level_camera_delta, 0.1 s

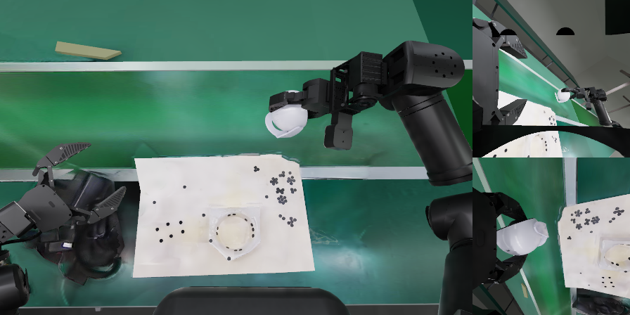R 135 606 380, -39 88 29, -92 -40 -2, 92. L -265 514 196, 61 30 73, 51 56 -65, 108. Camera 762, 0 93 37, 100 0 0

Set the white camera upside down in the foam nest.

R487476464496504526484 L548498508519522503500
